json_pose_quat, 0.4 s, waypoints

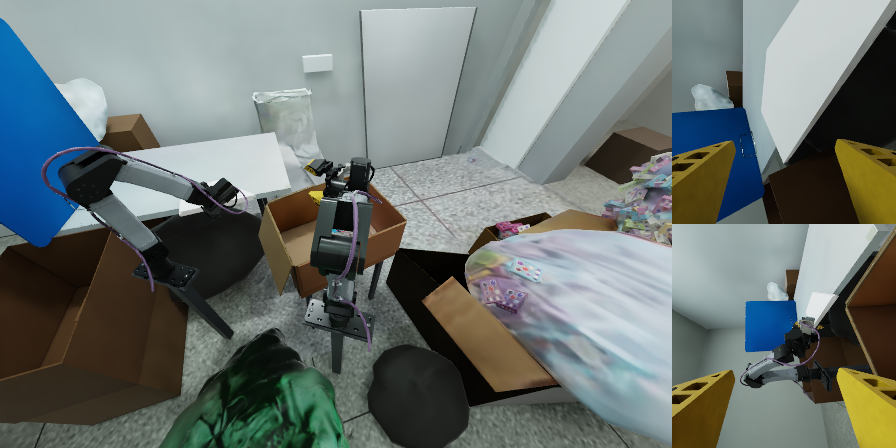R 315 -130 252, 22 97 -9, -2 -9 -100, 93. L 296 318 81, 54 70 -47, -18 -45 -87, 92. Camera -260 -366 715, 66 17 -74, 26 -97 1
{"right": {"position": [0.315, -0.130, 0.252], "rotation": [0.670, -0.734, 0.080, -0.077], "gripper": 0.093}, "left": {"position": [0.296, 0.318, 0.081], "rotation": [0.475, -0.828, 0.221, -0.199], "gripper": 0.092}}

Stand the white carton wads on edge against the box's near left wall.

{"right": {"position": [0.314, -0.130, 0.252], "rotation": [0.671, -0.734, 0.080, -0.076]}, "left": {"position": [0.297, 0.297, 0.066], "rotation": [0.560, -0.733, 0.266, -0.279], "gripper": 0.093}}
